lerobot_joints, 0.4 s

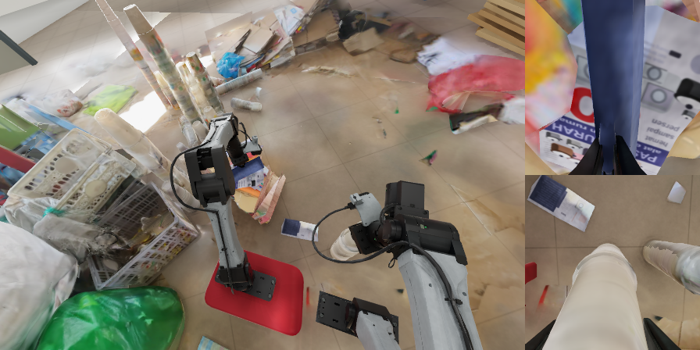R joints 1 64 53 -66 -8 -31, 208 -140 385, 22 15 -96, 55 -84 -1, 49. L joints 21 133 108 -65 0 70, 418 331 267, 0 1 -100, -75 -66 0, 9. Camera 35 -1 964, 43 28 -86, 29 -94 -16
{"right_j1.pos": 1.3, "right_j2.pos": 64.1, "right_j3.pos": 53.1, "right_j4.pos": -66.3, "right_j5.pos": -8.3, "right_j6.pos": -30.7, "right_grip.pos": 50, "left_j1.pos": 20.7, "left_j2.pos": 133.0, "left_j3.pos": 108.4, "left_j4.pos": -65.4, "left_j5.pos": -0.4, "left_j6.pos": 69.6, "left_grip.pos": 9}

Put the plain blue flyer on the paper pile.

{"right_j1.pos": 1.3, "right_j2.pos": 64.1, "right_j3.pos": 53.1, "right_j4.pos": -66.3, "right_j5.pos": -8.3, "right_j6.pos": -30.7, "right_grip.pos": 30, "left_j1.pos": 21.3, "left_j2.pos": 140.3, "left_j3.pos": 112.8, "left_j4.pos": -63.9, "left_j5.pos": -0.6, "left_j6.pos": 70.9, "left_grip.pos": 0}
